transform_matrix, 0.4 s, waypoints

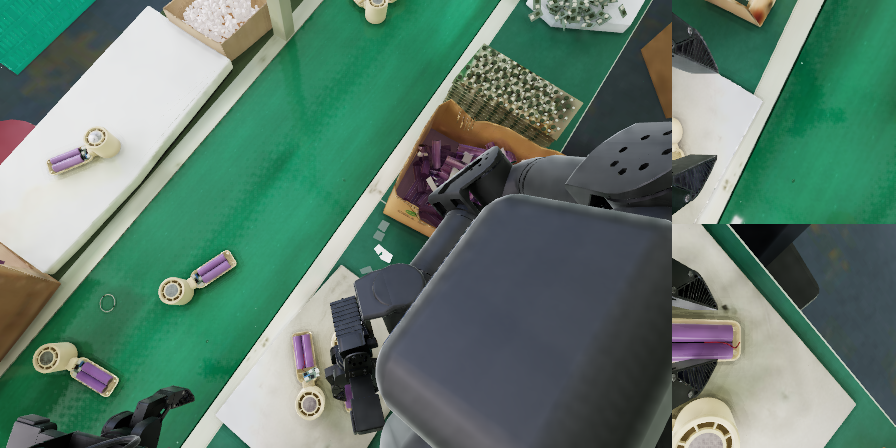R 43 132 39, -40 29 -87, 58 81 0, 47. L 232 349 178, -11 -7 -99, 58 -82 0, 75. Camera 164 58 851, 17 -18 -97, -72 -70 0
right matrix: -0.705 0.584 -0.403 0.043 0.504 0.812 0.295 0.132 0.499 0.005 -0.867 0.039; gripper: 0.047
left matrix: 0.811 0.575 -0.107 0.232 0.571 -0.818 -0.074 0.349 -0.130 -0.001 -0.991 0.178; gripper: 0.075

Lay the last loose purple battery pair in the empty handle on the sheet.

right matrix: -0.706 0.583 -0.402 0.099 0.503 0.813 0.294 0.111 0.498 0.005 -0.867 0.101; gripper: 0.080
left matrix: 0.813 0.573 -0.109 0.232 0.568 -0.820 -0.073 0.349 -0.131 -0.002 -0.991 0.178; gripper: 0.076
